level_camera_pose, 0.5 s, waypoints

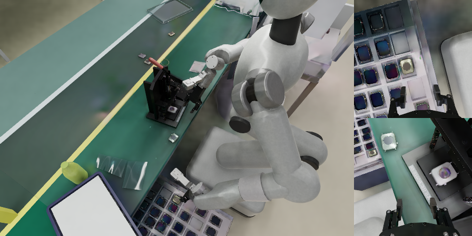R 63 841 624, -46 79 -41, -66 0 75, 49. L 45 1082 245, -26 94 23, 66 0 75, 50. Camera 1231, 0 83 55, 100 0 0
R516710406454579459434500575049 L511771311474594523566500575050

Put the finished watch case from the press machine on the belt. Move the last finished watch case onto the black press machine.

R507712388459579455426500567054 L509785308475595518558500582050
